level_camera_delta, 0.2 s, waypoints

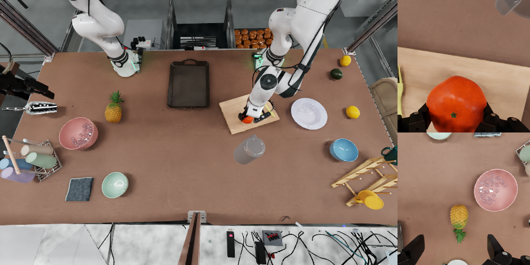R -584 475 305, 0 99 11, -100 0 -3, 89. L 281 876 403, 1 100 0, -90 1 -44, 65. Camera 930, -2 94 33, 100 2 0

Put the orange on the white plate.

R500500500500500500501 L553455504501501501460
